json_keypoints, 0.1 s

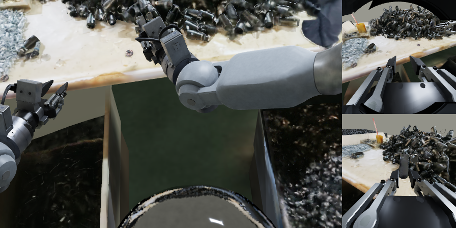R 713 52 92, 87 36 -32, 42 -90 11, 25. L 583 278 79, 87 -31 -38, -34 -94 0, 39. Camera 0 0 854, 51 1 -86, -10 -99 -7
{"right": {"points": [608.6, 8.7, 130.4, 703.9, 72.9, 89.3, 722.8, 32.1, 94.1]}, "left": {"points": [478.1, 314.9, 125.3, 572.6, 249.7, 79.4, 592.6, 305.7, 79.6]}}

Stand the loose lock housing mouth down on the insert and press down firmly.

{"right": {"points": [601.0, 59.8, 93.1, 708.1, 107.8, 66.1, 714.9, 89.0, 67.0]}, "left": {"points": [478.0, 314.6, 125.2, 572.6, 249.4, 79.4, 592.7, 305.9, 79.7]}}
